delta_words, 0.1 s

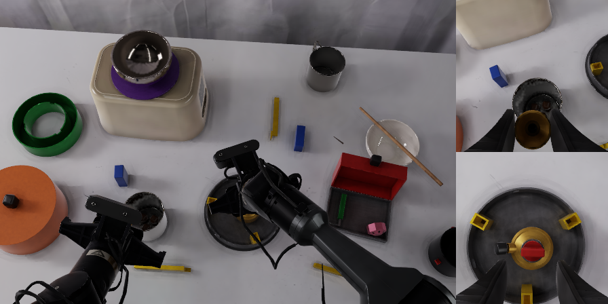R 41 862 322, -8 95 31, 95 -2 31, 39. L -171 771 245, 8 70 71, 94 19 -29, 27. Camera 981, 0 90 44, 100 0 0

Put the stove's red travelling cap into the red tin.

R down 13 away 10 tipaway 2 ccw 2 tipright 3 open 1 L right 2 up 3 away 1 cw 1 close 27
